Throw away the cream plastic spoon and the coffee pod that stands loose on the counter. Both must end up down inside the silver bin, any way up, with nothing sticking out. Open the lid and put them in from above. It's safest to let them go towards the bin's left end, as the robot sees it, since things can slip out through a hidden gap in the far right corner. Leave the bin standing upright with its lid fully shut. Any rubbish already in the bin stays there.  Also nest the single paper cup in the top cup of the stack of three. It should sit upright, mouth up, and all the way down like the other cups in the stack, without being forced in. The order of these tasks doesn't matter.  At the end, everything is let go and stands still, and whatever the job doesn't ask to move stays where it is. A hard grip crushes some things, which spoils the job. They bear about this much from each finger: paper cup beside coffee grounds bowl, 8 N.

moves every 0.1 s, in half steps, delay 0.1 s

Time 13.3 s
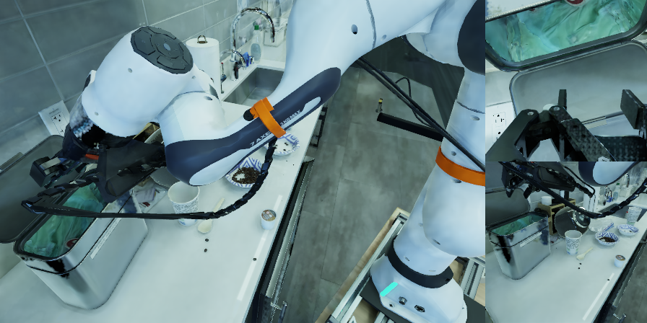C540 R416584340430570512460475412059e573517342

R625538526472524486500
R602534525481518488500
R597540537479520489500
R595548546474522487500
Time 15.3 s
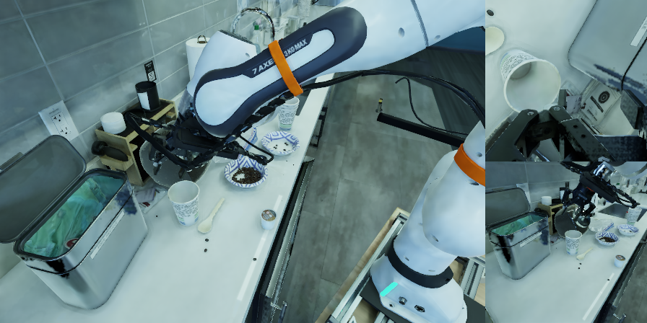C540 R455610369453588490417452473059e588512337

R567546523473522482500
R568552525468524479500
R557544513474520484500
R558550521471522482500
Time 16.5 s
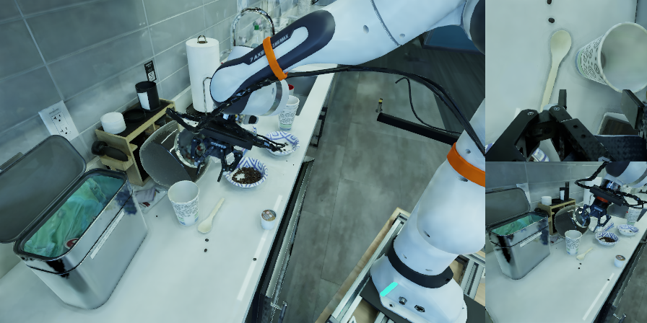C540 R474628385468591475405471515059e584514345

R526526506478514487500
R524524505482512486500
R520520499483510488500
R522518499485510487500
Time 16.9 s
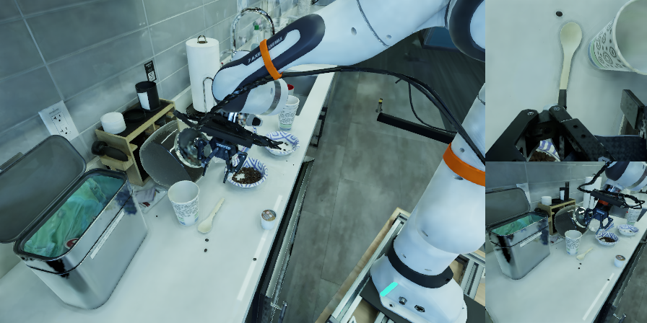C540 R478633389471591470406478525059e582515349

R522516499485508489500
R522514499487508489500
R522512499487506489500
R520512497487506489500
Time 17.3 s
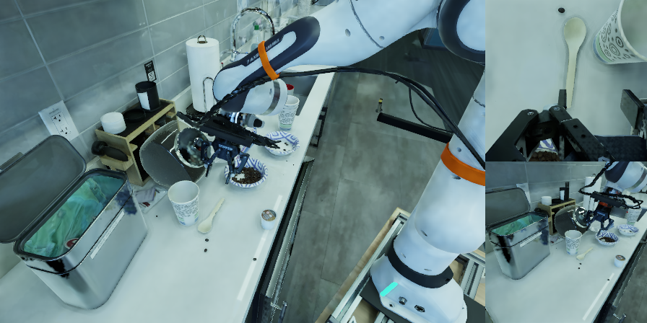C540 R480635391473591468406483531059e581515351

R520512497487506489500
R518510496489504490500
R515506492490502492500
R512502489492500494500
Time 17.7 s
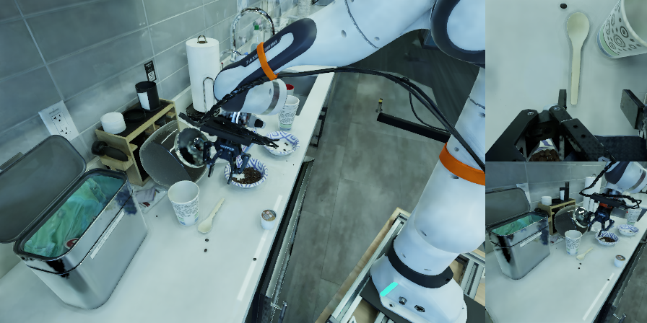C540 R481637392474591466407486534059e580516352

R511500487493498496500
R511498487493498496500
R511498487493498496500
R510498489495500497500
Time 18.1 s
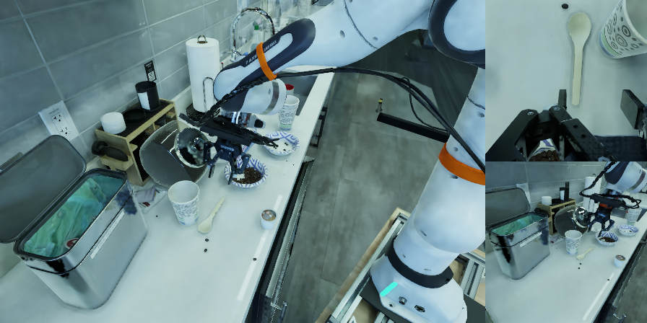C540 R482637391476590465407488534059e580516353

R507498494
R503500495
R501500496
hold
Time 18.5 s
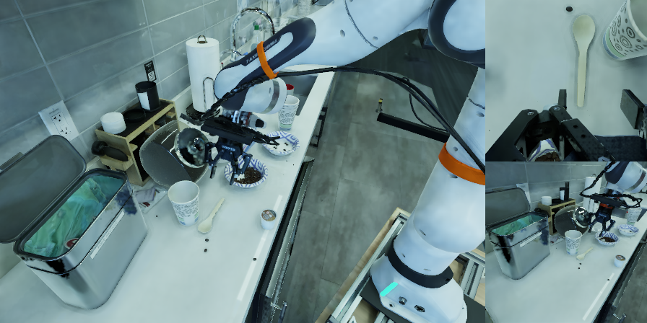C540 R483637391476590463407489534059e580516353

hold
hold
hold
hold
R495526489498502500472
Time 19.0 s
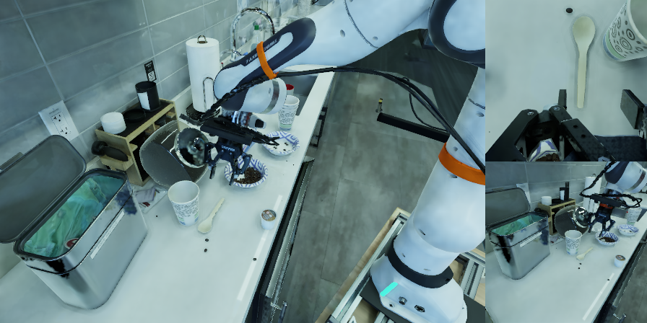C540 R482637390476590463407489534059e579516353

R491554478496504501472
R488562476496506501475
R481576474497508503484
R478576474497508505493
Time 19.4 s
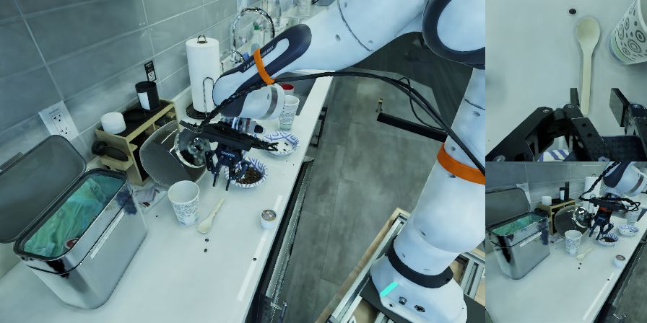C540 R482643388477590462407491535030e577518355

R478572476497508507500
R478562478499506506500
R482552484501502506500
R485542487
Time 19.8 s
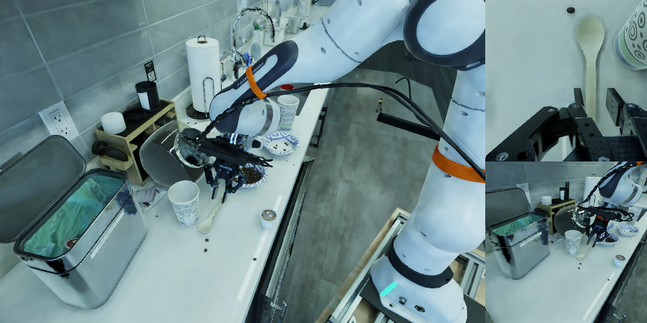C540 R480652384476589461408492539030e573520358

R485534489503500505500
R488528491503500505500
R488526493503500505500
R488526493503500505500
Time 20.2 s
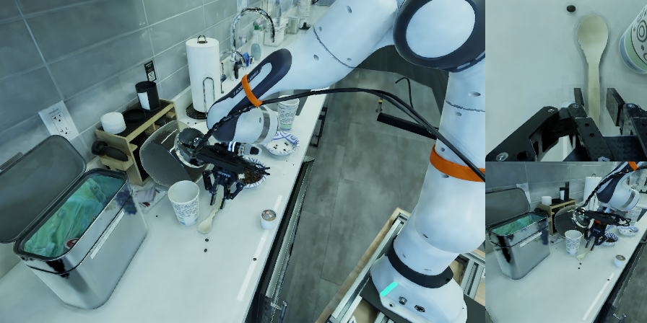C540 R479655383476589461408492539030e571521359

R488526493501500506500
R490526492501500506500
R491520496503500505500
R491516498503500505500
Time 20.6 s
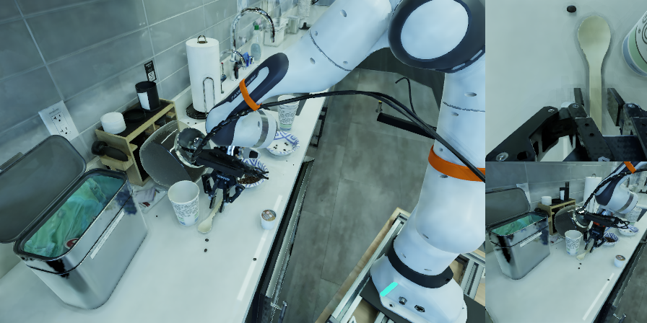C540 R478658381476589460408492539030e570522360

R492510500503500505470
R492508500503500505470
R492508500503500505473
R492508500503500505482
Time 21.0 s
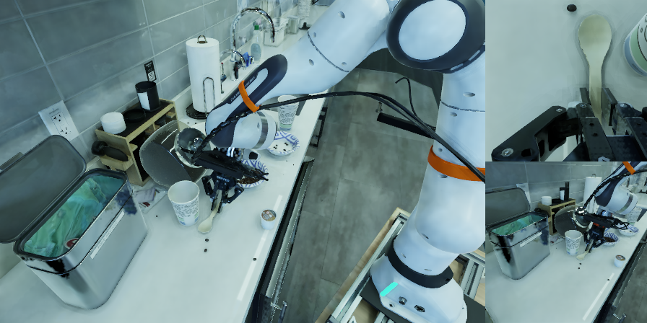C540 R478658381475589461408492539011e569522360

R496508499503500505490
R500508500503500503490
R504508501500500502490
R508508500
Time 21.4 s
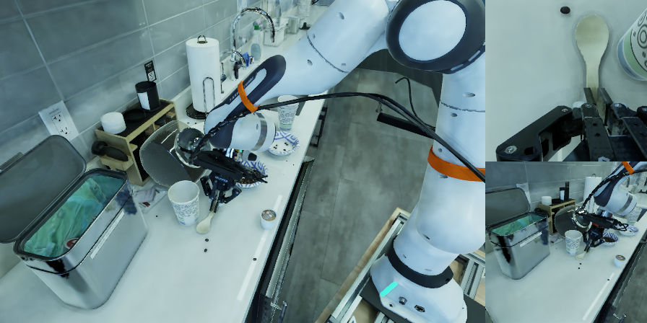C540 R476658381473588462409489539010e569522360

R508508500
R508508500
R508508500
R508508500
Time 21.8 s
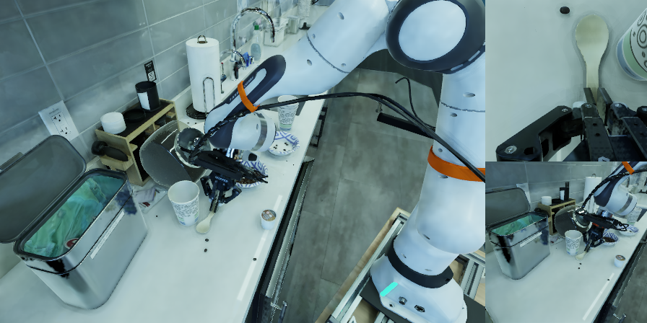C540 R476658382472588462409488539010e570522359

R508508500
R508508500
R508508500
R508508500
R508508500
R508508500
R508508500
R508508500
R508508500
R508508500
R508508500
R508508500
R521466520
R533426537
R545384551
R553348558
R542370539
R539364534501498496490
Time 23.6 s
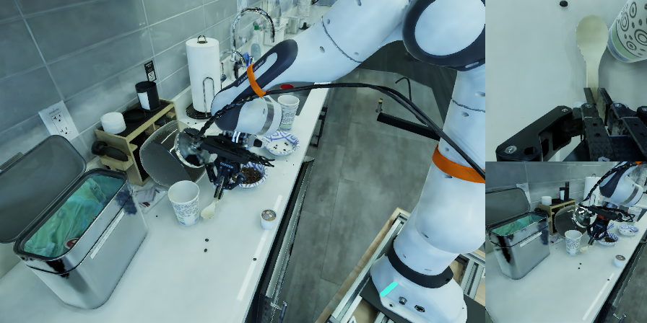C540 R480647389471588462409487539010e575519357

R535364529
R510360500507500496490
R485356473515502501490
R460366435521502503490
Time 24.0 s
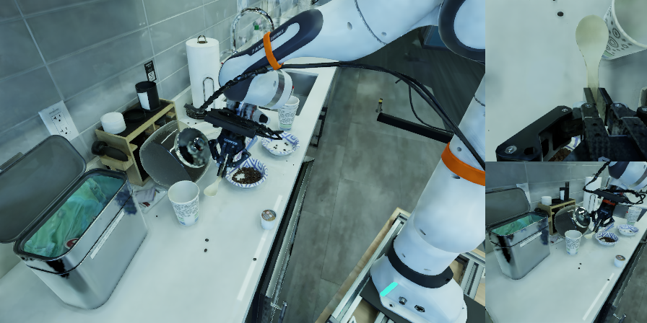C540 R481628392469588465409483538010e584514349

R446380408524500505490
R437394396528500504490
R435406398530502505490
R445422414528504504490
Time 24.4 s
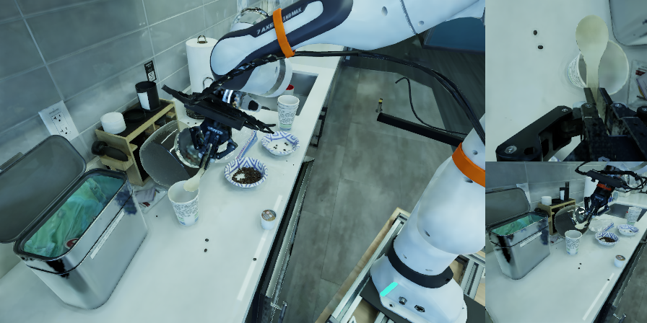C540 R469611377465590474409475534010e590512339

R455436428526506504490
R459444440524506505490
R475460463517506502490
R472464461517506502490
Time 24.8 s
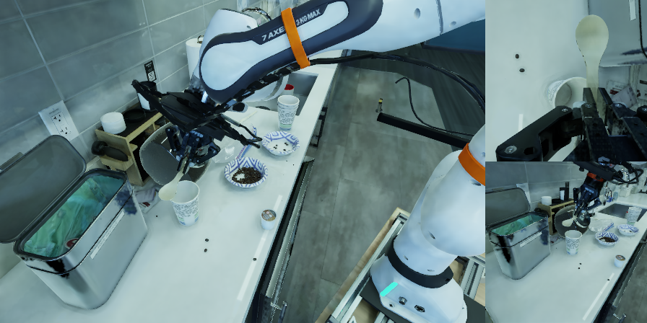C540 R461603365461591483410467530010e592512334

R466464459517506502490
R455458449519504504490
R463462457517504502490
R456462453515504503490
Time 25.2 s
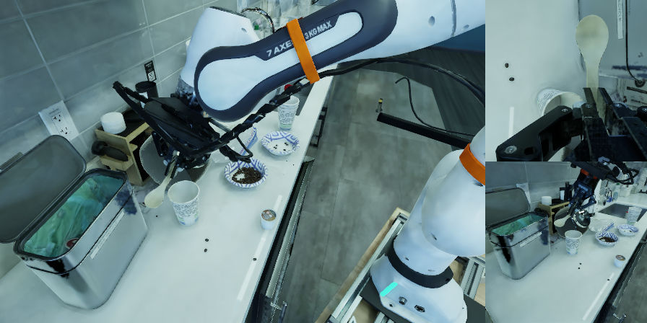C540 R456601359460591490411464528010e592512332

R452464452517506504490
R442464444518506506490
R450470454513504503490
R443474452513504503490
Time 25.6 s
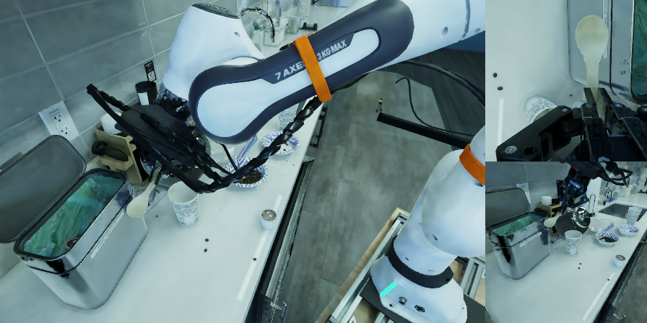C540 R450597349457590498412458524010e591512331

R438474453514504505490
R428474447516504507490
R440478456512504506490
R430480465509506504490
